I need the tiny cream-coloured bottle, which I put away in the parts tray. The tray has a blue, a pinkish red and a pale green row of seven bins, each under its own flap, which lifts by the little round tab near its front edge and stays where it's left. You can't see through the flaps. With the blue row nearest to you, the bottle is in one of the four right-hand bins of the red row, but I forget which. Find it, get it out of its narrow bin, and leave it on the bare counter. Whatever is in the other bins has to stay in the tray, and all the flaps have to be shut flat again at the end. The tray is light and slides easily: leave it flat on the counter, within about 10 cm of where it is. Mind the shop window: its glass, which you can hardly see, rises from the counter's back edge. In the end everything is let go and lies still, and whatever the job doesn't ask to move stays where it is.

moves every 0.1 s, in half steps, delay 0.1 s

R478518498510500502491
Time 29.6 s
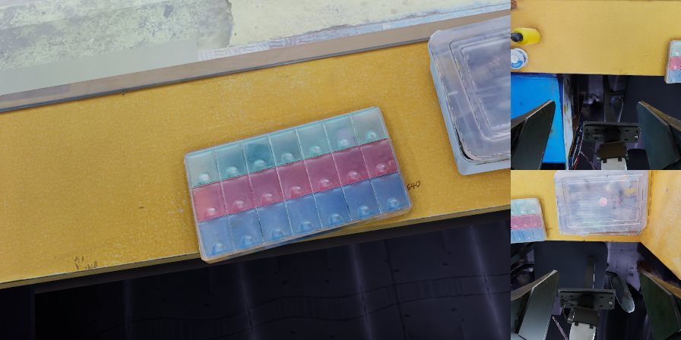C567 R556602326493588548599501514087 L409603310491587548599503512087

R456534497518498503491
R438544496530498505478
R437528504544502505483
R439522516552506506490
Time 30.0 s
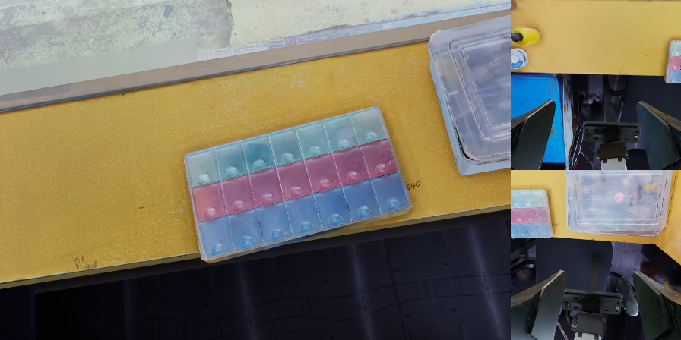C567 R546613321488586549598502520063 L409603310491587548599503512087

R461502526543508507500
R462506532543510507484
R458512534545510509484
R444530521547508510490
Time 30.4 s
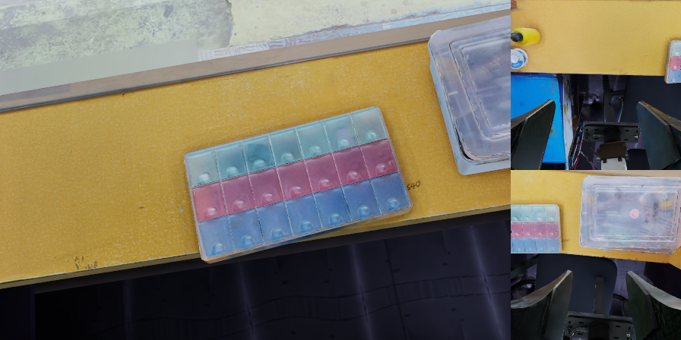C567 R538621321485578561598501522048 L409603310491587548599503512087

R462506522541510509500
R465500531545512511484
R460504534549512512484
R450526522549510512490
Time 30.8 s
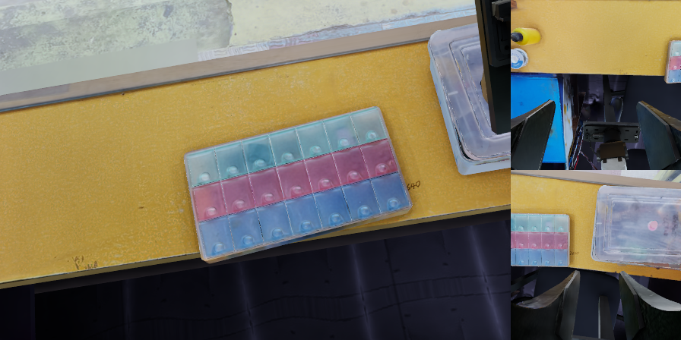C567 R530629320483569571597500524032 L409603310491587548599503512087

R464504522540510513500
R468496531544514515489
R466498535548514518489
R454520523550510516492
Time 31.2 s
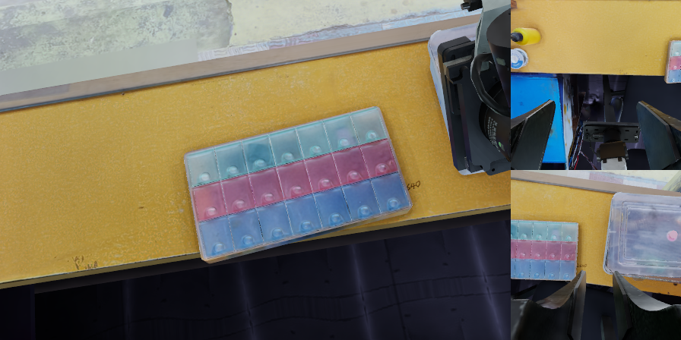C567 R524637319481560578597498526026 L409603310491587548599503512087

R466502523542510517500
R469494529545512520500
R466494533549512524500
R460518524551508523500
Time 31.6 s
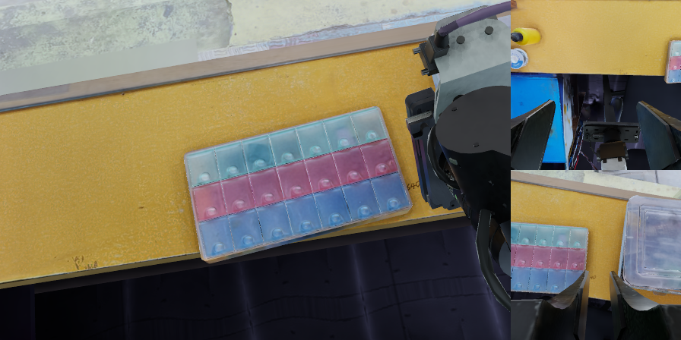C567 R519647319479549585596495527022 L409603310491587548599503512087

R470500521541508521500
R475488526535512522500
R477478531529512521500
R480494525523510518500
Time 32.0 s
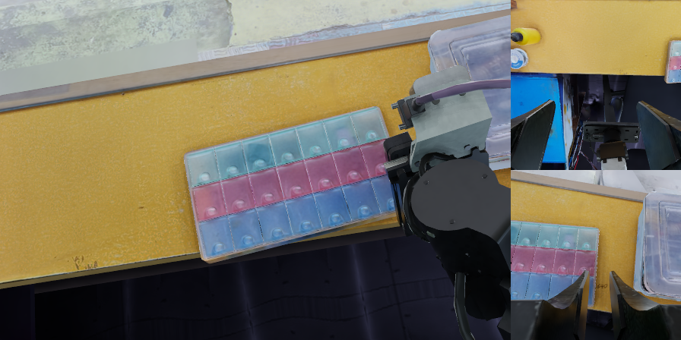C567 R514657319477537590596495527022 L409603310491587548599503512087

R483504515518508513500
R486496514518508515500
R485486516516508515500
R491484515516508515500
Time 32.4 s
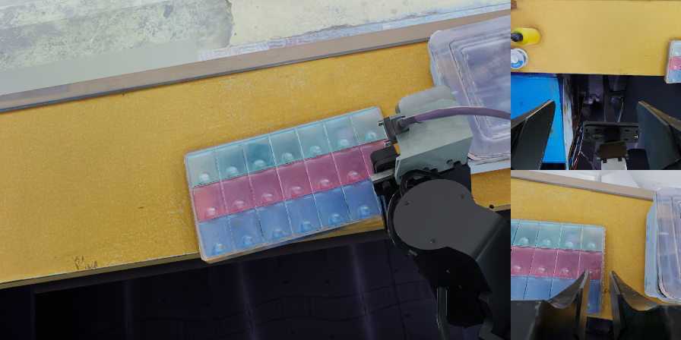C567 R512663319477536591596494526022 L409603310491587548599503512087

R494484513514508514500
R496490510512506512500
R496492510510506512500
R496492510510506512500
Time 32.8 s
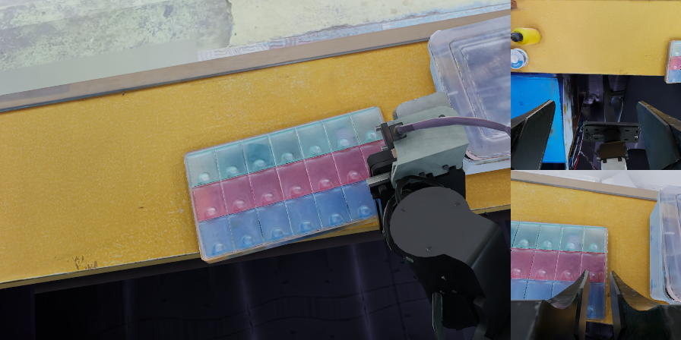C567 R511665320477534591597495526022 L409603310491587548599503512087

R498490510509506510500
R498484510509506510500
R499480508509506510500
R499482508509506510500
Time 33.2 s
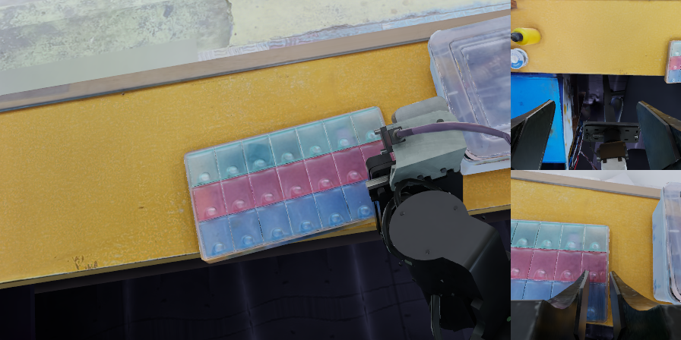C567 R511666320477533592597496526022 L409603310491587548599503512087

R501484506507506507500
R501486506507506507500
R503484505507506507500
R501486504505504507500
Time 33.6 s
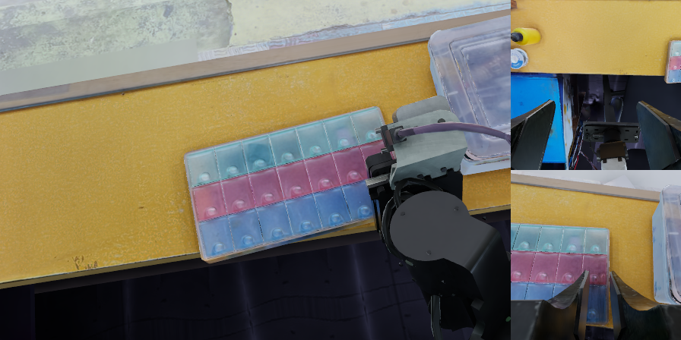C567 R511665321477531593597497525022 L409603310491587548599503512087

R501490504503504505500
R500494502
R500494502
hold
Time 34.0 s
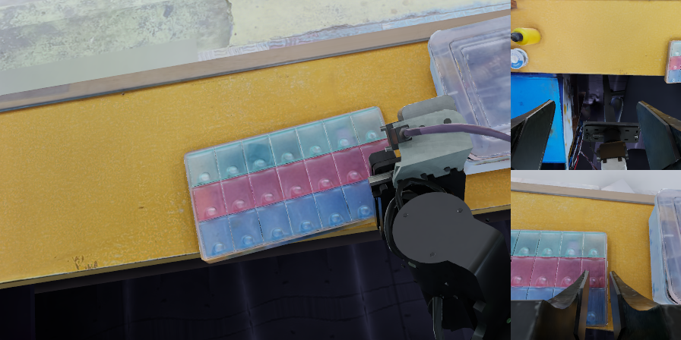C567 R511664321479529593597499523022 L409603310491587548599503512087

hold
hold
R483484507505502509500
R465470515509504518500
R470482511508504513500
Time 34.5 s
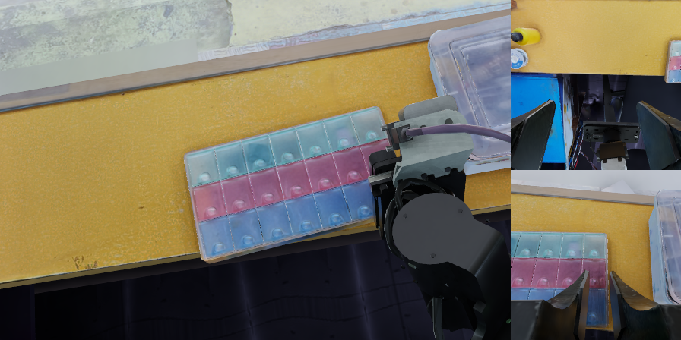C567 R511664321479528594597500522022 L409603310491587548599503512087

R482496509505502507500
R495506505502502500500
R500510502500500498500
R504516499499500496500
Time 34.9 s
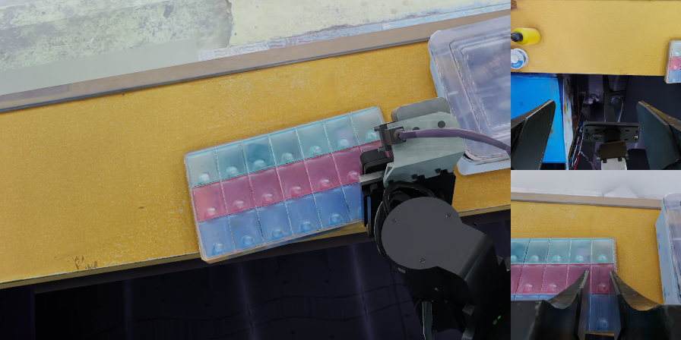C567 R508663322479526594598502522022 L409603310491587548599503512087

R505520497497498493500
R509524493495498493500
R509524493495498491500
R507524493495498491500
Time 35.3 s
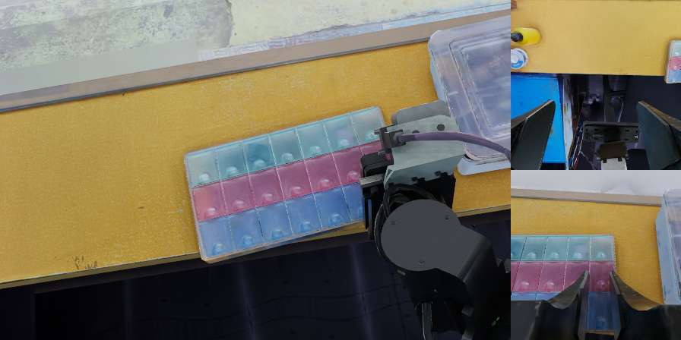C567 R509665322479527594598501521022 L409603310491587548599503512087

R505520495497498493500
R503514496497498493500
R502510498
R500508498
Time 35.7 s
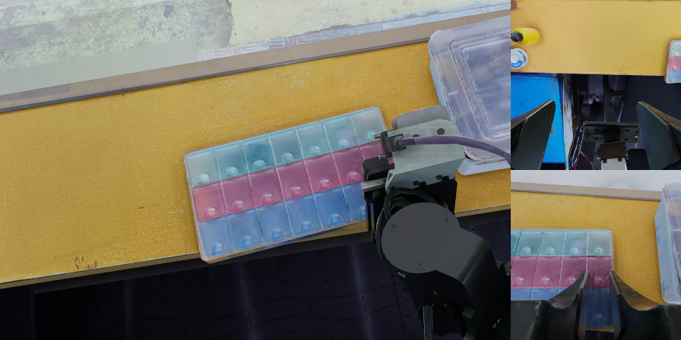C567 R509667321479528594598500521022 L409603310491587548599503512087

R500508498
R500508498
R500508498
R500508498
R500508498
R500506498
hold
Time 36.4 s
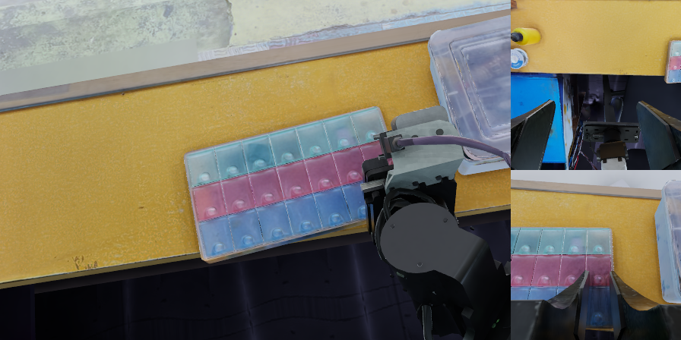C567 R510667321480529594598499521022 L409603310491587548599503512087

hold
hold
R498516500
R498530498
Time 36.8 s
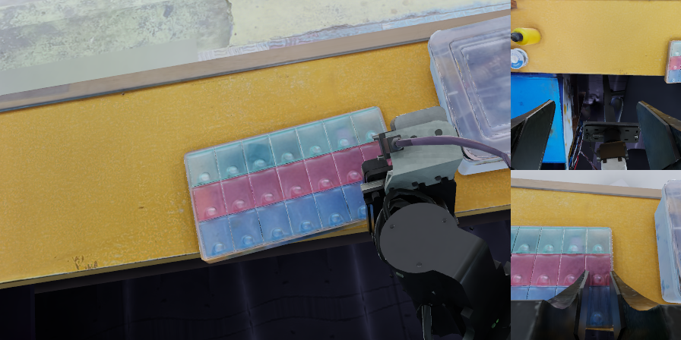C567 R510668321480529594598498522022 L409603310491587548599503512087

R498524500500500502485
R501516496500498500485
R506518491496498497491
R504516490494496497500
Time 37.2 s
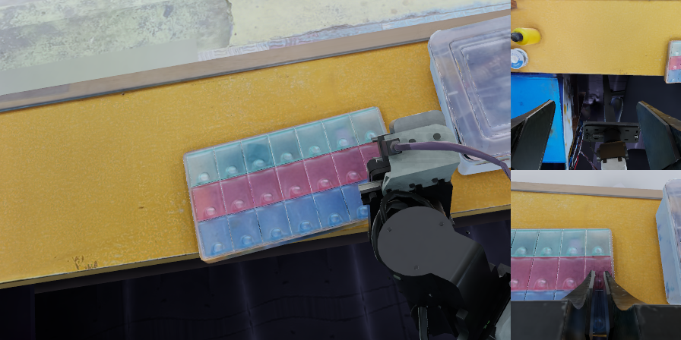C567 R509669322481526595598500520009 L409603310491587548599503512087

R504516490494496497500
R504518490495496495500
R504516488483496491500
R504518487474494488500
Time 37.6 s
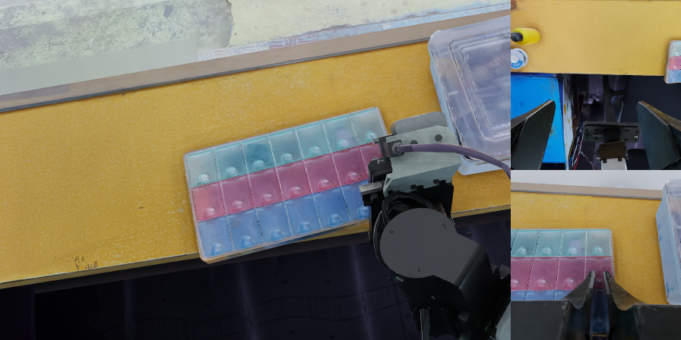C567 R509669322480526595598500520009 L409603310491587548599503512087

R505516485466492484500
R503520484460492483500
R503510492456496485500
R503500494451498488500
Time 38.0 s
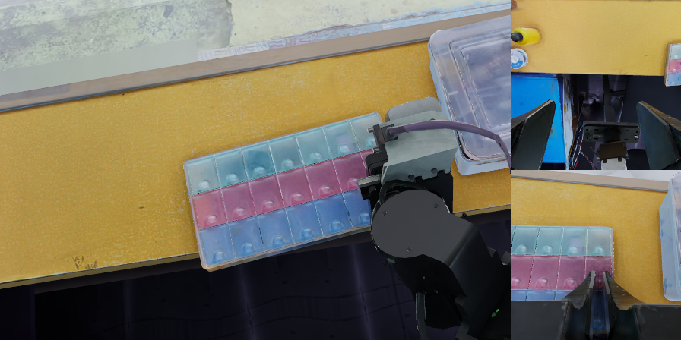C567 R509668321479539590597498523009 L409603310491587548599503512087

R503494494449498490500
R503488494449498492500
R505494493447500489500
R508500491445502489500
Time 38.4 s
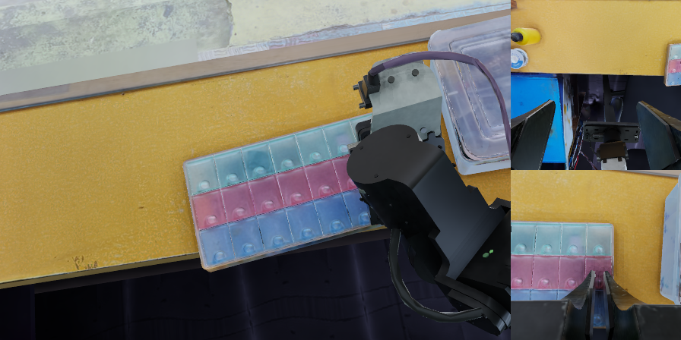C567 R509667322481558580597498525009 L409603310491587548599503512087

R507496495445502489500
R507492497447504491500
R506488499451504492500
R506484503452506494500
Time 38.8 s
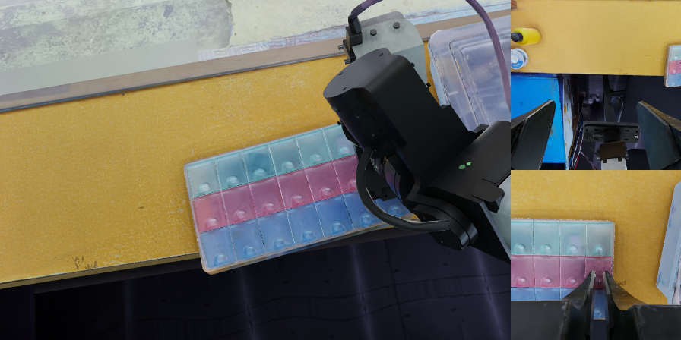C567 R509667323485577563597498525009 L409603310491587548599503512087

R502480511462506496500
R499476518468504497500
R501474520480504497513
R502474523490506498513
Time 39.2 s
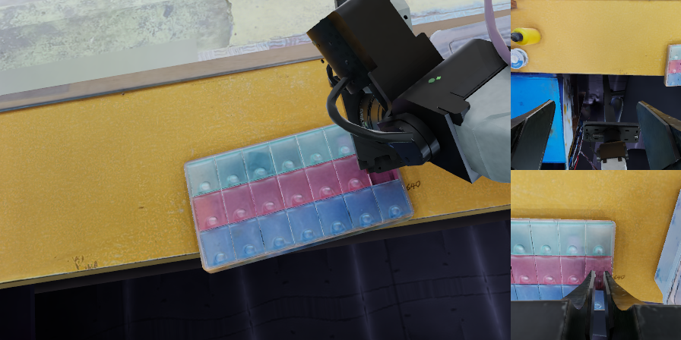C567 R508666324489588546597499524010 L409603310491587548599503512087

R507454517510510502510
R512438512524516504500
R510436504533514507500
R509438495539514510500
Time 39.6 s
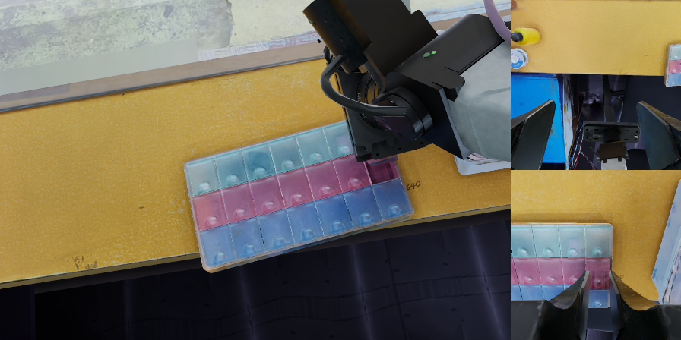C567 R509662325490587548598500522020 L409603310491587548599503512087

R503450494540512513500
R496454501542512513500
R495454505552512517500
R495452505561512522500
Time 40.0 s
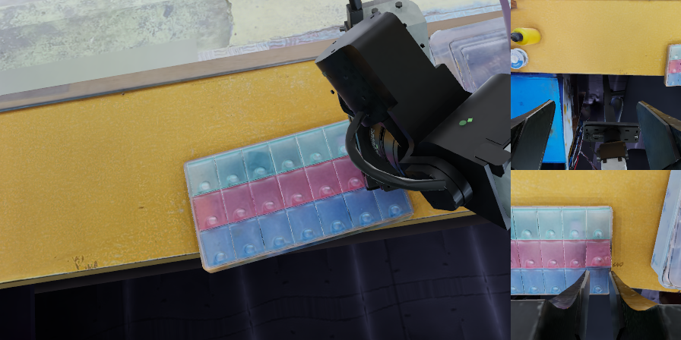C567 R509661319487580558597499524020 L409603310491587548599503512087

R496452513561514524500
R493446527557516526500
R488442537553516525500
R486444534551514525500
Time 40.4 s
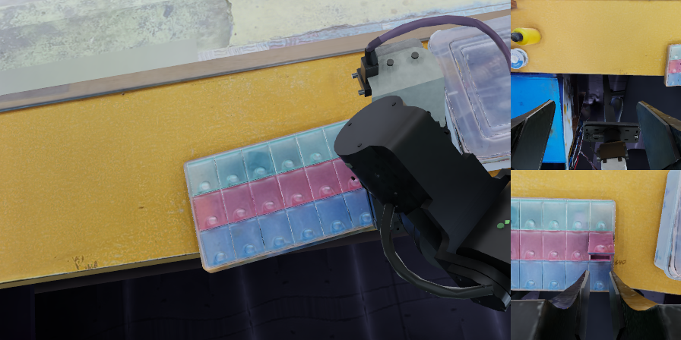C567 R510662315482566573597499525020 L409603310491587548599503512087

R489446533549512524500
R489446533549512524500
R490442535549512522500
R488440535549510522500
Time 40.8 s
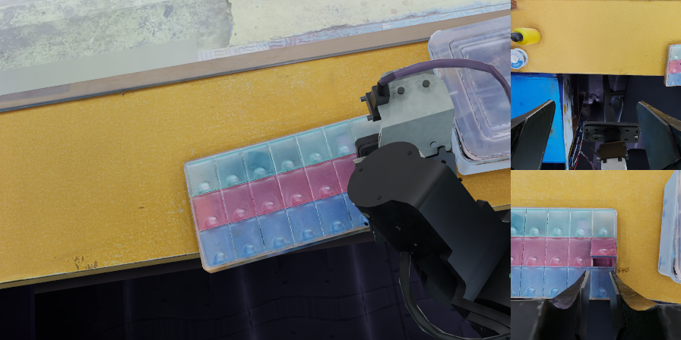C567 R509663315479556580597501525020 L409603310491587548599503512087

R486446534552510527500
R485452532558510532500
R492468527547510524500
R497468528536512518500
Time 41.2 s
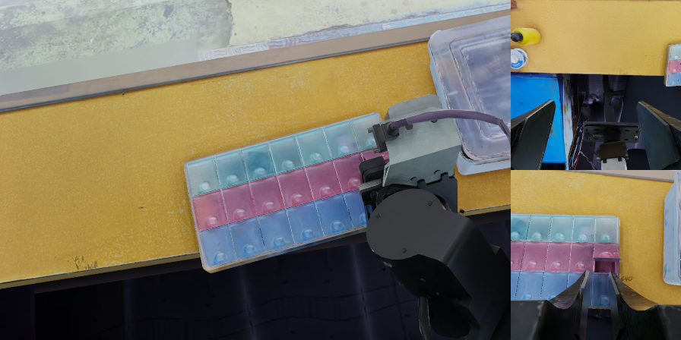C567 R509668315476541588596499527020 L409603310491587548599503512087

R495454530530512517500
R496458526524512514500
R501470520519510509500
R505476517515510509500
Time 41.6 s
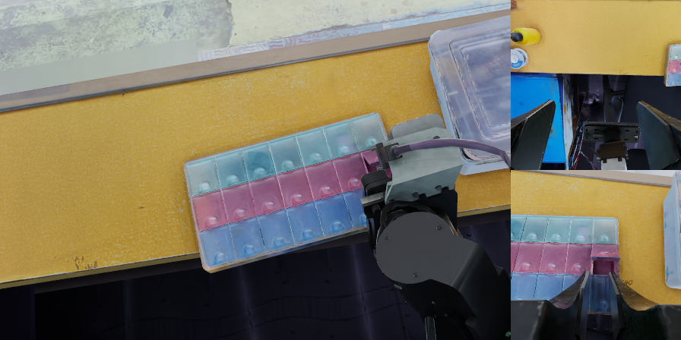C567 R509668316476535591597499526020 L409603310491587548599503512087

R506478515515510507500
R506480515513510506500
R506482515513510506500
R506484513512508504500
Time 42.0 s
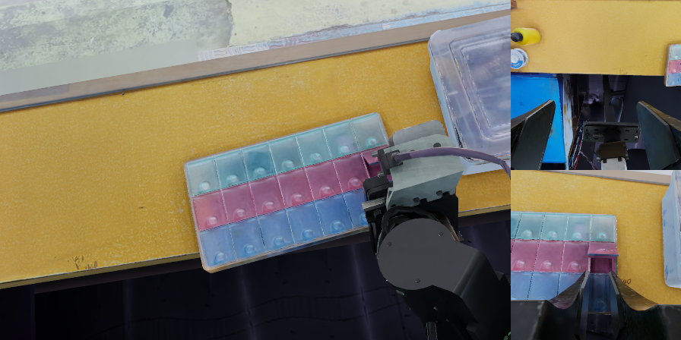C567 R509669316476534591597498526020 L409603310491587548599503512087

R506482513512508504500
R506482511510508504500
R506482511508508501500
R507484509508508501500
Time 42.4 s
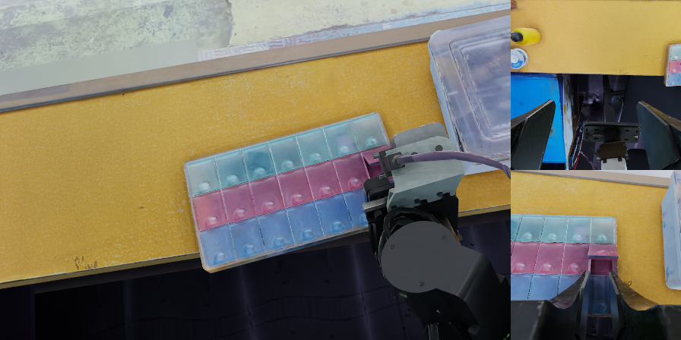C567 R509669316476532592597499525020 L409603310491587548599503512087

R506482511508508501500
R505484509506508503500
R501484508505506505500
R499486508505504505500
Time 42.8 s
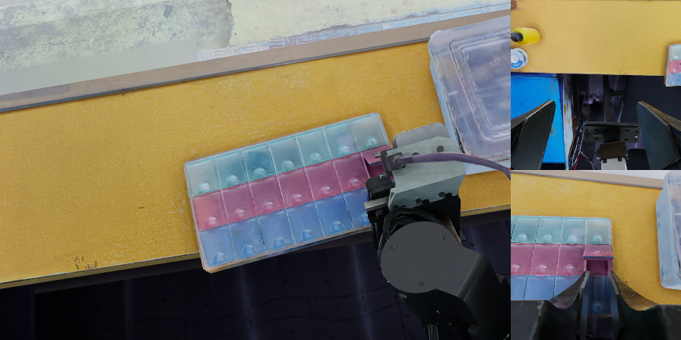C567 R511669317479531593597497523020 L409603310491587548599503512087

R495486505503502505500
R493488505
R493492503
R493492503
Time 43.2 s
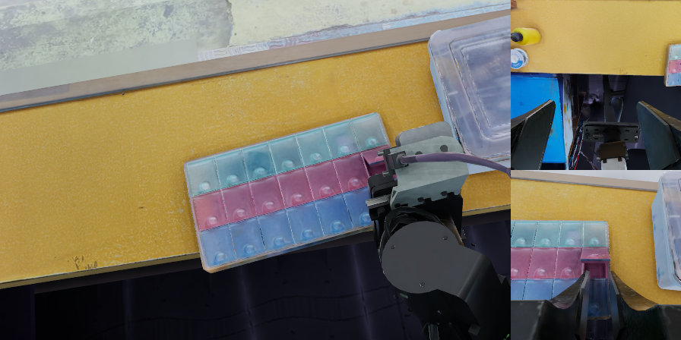C567 R511668317480530593598497522020 L409603310491587548599503512087

R493494503
R493494503
R496496501
hold
hold
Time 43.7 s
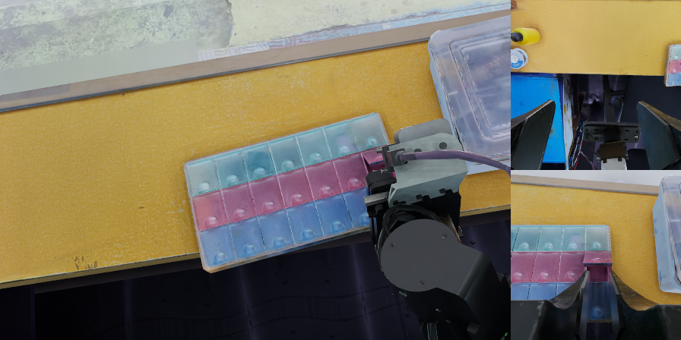C567 R510666318480528594598499522020 L409603310491587548599503512087

R500506498
R502508498
R502506498
R502506498
R500506498
R500504498
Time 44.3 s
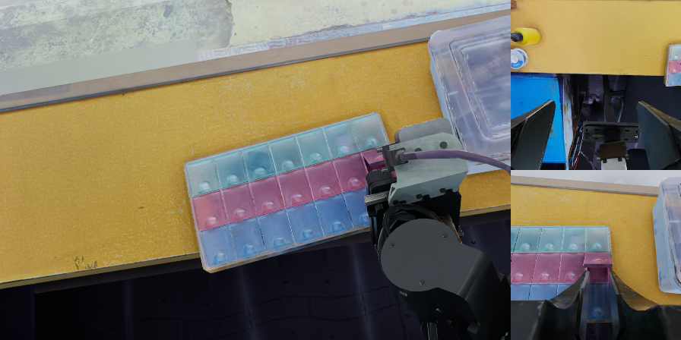C567 R510666318480529594598499522020 L409603310491587548599503512087

hold
hold
R488458488501494506500
R478414476502488512500
R469402503506488515500
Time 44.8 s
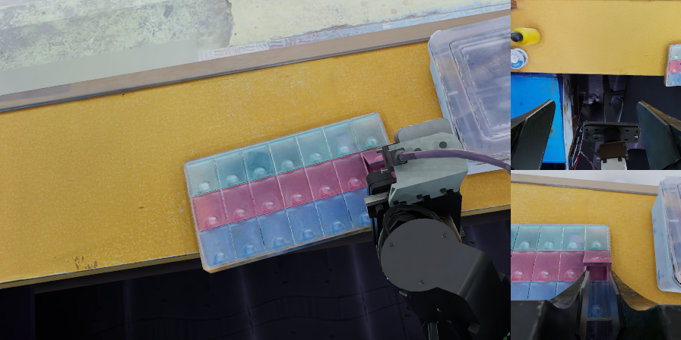C567 R510663317478528594597500523020 L409603310491587548599503512087

R472432534505492509500
R488504551497498493500
R495536554496502489500
R500544524498500498500
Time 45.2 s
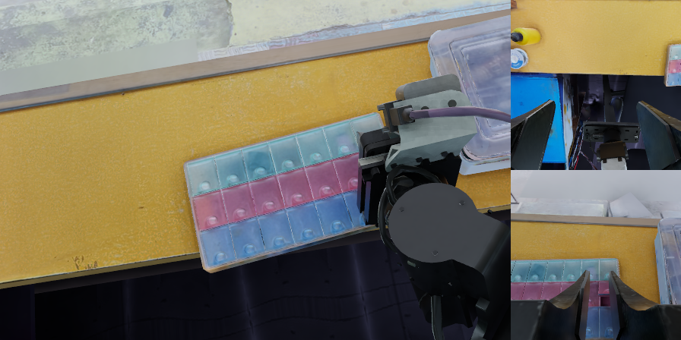C567 R508656323478526594598503522020 L409603310491587548599503512087

R500538502505500509500
R497522493506498513500
R501530482504498511500
R497528481506498511500
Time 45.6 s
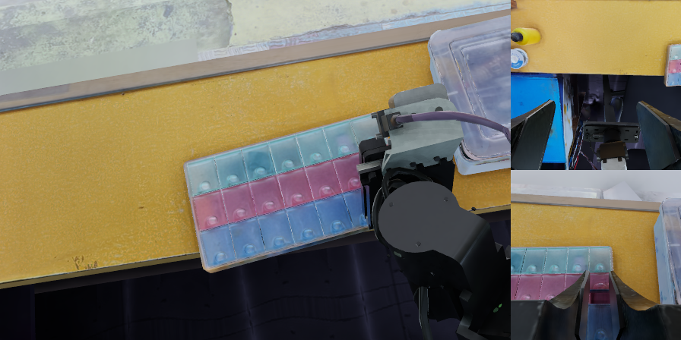C567 R508662323479528594598502522020 L409603310491587548599503512087

R499540480503498507500
R509550481500500502500
R517538485498504500500
R523542484493504493500
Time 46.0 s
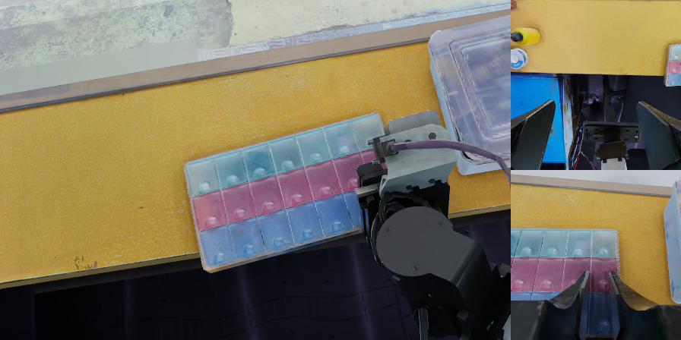C567 R508669321477527594597501523020 L409603310491587548599503512087

R533560475485502481500
R539576470480500474500
R533548475483502479500
R526518480486502486500
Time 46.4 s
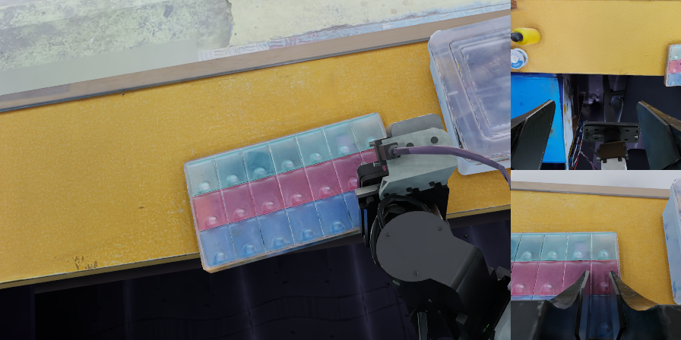C567 R508669321478526594598502522020 L409603310491587548599503512087

R519494485489502490500
R509474493494504497500
R480452497501504508500
R456440497506502513500
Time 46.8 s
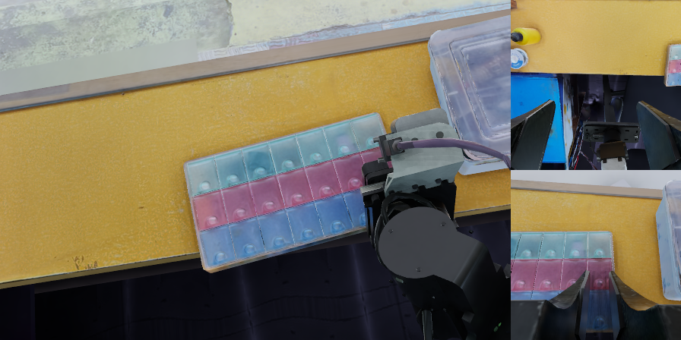C567 R508664320478527594598502522020 L409603310491587548599503512087

R446464493504500513500
R452492494503502509500
R472512495499504504500
R494522497500506500500
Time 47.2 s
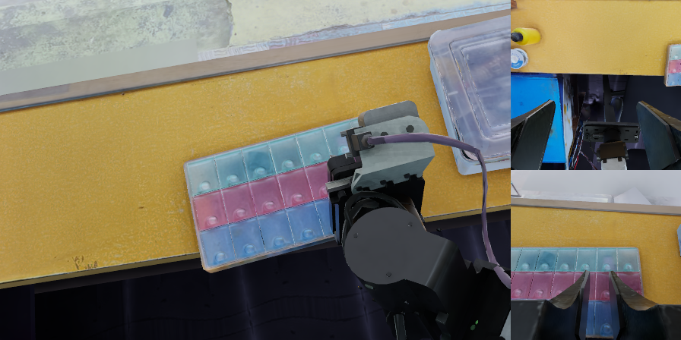C567 R499661318474526593597504526020 L409603310491587548599503512087

R508514499502506502500
R512514500502506500500
R514518498502504498500
R519520497500504498500
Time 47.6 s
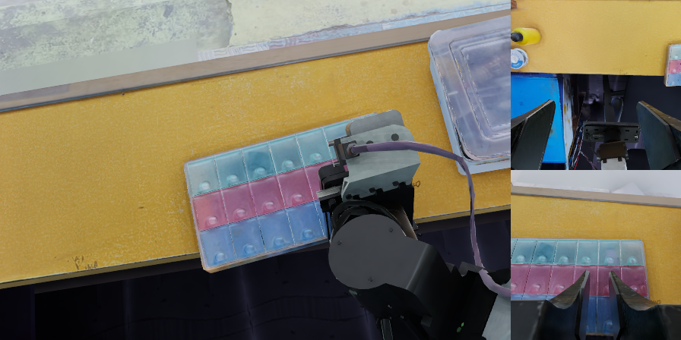C567 R499663318475527593597503525020 L409603310491587548599503512087

R521522495501504496500
R519520495
R519520495501504496500
R521520495501504494500
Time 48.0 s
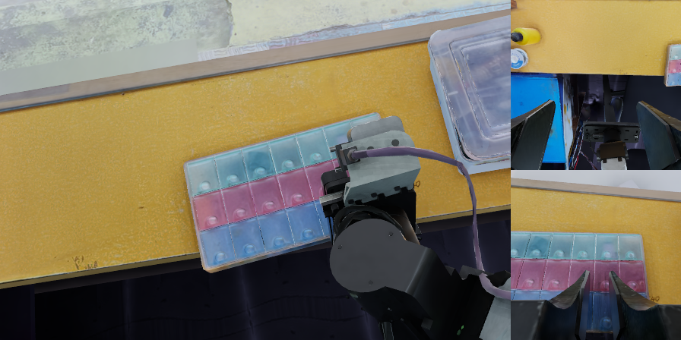C567 R500666318476529593597501525020 L409603310491587548599503512087

R517512497
R517510497
R514508498
R514506498
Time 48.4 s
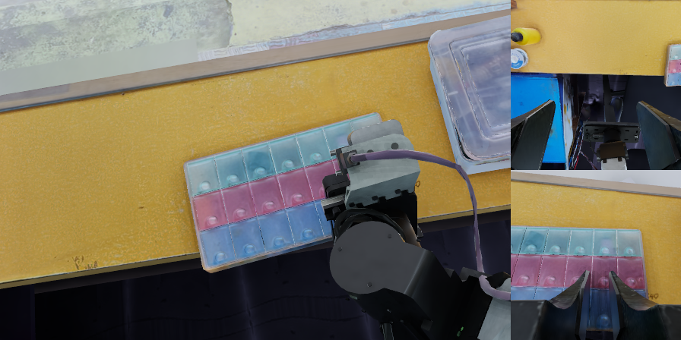C567 R500667317476530592597500525020 L409603310491587548599503512087

R514506498
R514504498
R512504498
R506500499
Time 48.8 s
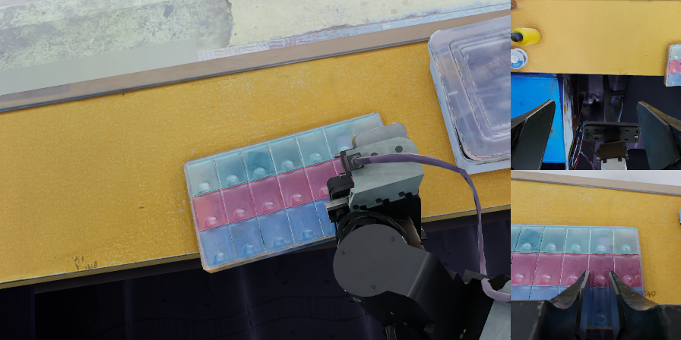C567 R502668317477530593597499524020 L409603310491587548599503512087

hold
hold
hold
hold
